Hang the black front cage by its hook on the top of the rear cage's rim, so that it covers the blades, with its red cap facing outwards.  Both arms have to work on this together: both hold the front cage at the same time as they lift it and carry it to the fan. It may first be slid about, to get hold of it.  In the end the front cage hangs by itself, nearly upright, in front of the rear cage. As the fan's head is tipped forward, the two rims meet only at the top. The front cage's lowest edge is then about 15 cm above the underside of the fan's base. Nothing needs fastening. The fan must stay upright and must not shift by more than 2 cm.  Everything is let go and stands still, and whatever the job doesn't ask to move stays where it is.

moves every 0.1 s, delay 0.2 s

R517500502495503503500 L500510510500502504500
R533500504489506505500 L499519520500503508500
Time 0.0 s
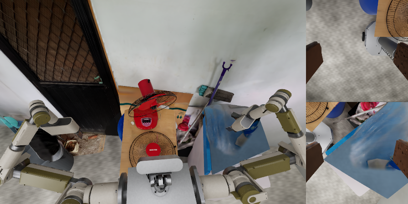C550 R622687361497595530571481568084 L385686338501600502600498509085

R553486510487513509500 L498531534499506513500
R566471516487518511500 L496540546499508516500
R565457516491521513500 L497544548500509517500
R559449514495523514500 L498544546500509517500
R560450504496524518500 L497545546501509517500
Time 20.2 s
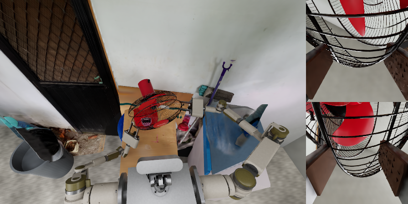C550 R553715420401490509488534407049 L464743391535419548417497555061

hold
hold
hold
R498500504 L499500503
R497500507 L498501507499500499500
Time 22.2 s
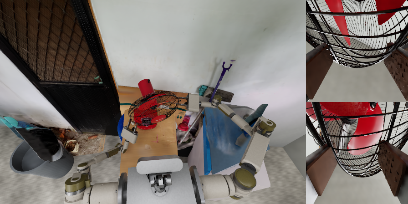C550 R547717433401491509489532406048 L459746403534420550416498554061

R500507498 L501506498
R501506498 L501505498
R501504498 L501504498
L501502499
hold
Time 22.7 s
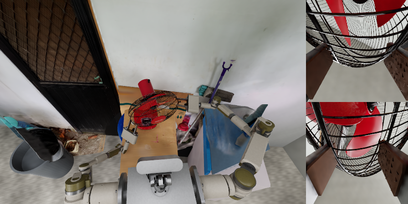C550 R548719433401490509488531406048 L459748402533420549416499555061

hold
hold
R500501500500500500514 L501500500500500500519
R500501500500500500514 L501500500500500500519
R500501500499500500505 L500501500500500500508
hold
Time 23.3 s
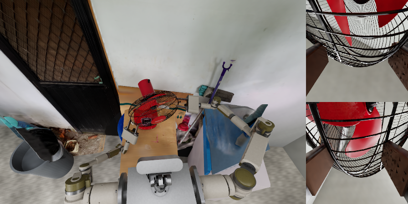C550 R547720432401490509489531406059 L460748402534420549416499555075

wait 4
R502499500 L499500501
R504498499 L498499503
R507498499 L495499503
R509497498 L492500502
R513496498 L489502498
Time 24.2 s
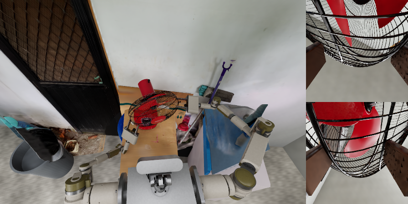C550 R547720431401490508489531405061 L460749402534420549417499555079

R515495498 L488503494
R517494497 L488504491
R519494496 L488504488
R523493496 L487505484
R525492496 L487506482
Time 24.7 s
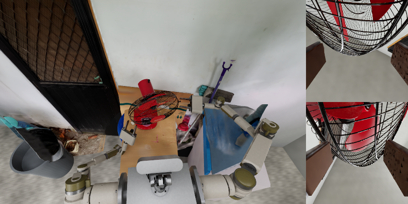C550 R556717430401490508489530405061 L454750399534420549417499555079

R520493497 L488506481
R514496498 L488506481
R507498499 L490505485
R502499500 L493504490
L496502495
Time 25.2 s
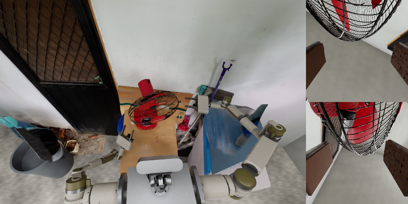C550 R565715428401490508489530405061 L449753389534420549417499555079

L498501499
hold
hold
hold
hold
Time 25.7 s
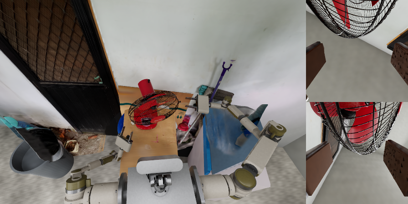C550 R565715428401490508489530405061 L448753388534420549417499555079

hold
hold
hold
hold
hold
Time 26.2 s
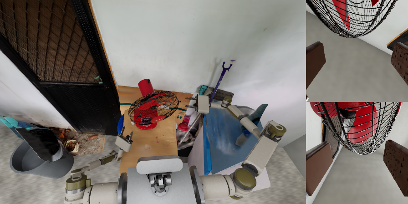C550 R565715428401490508489530405061 L448753388534420549417499555079

hold
hold
hold
hold
hold
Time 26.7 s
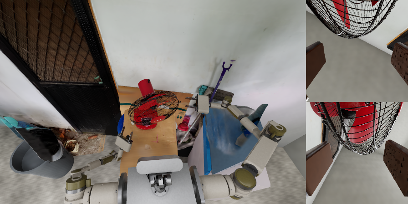C550 R565715428401490508489530405061 L448753388534420549417499555079

hold
hold
hold
hold
hold
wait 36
done
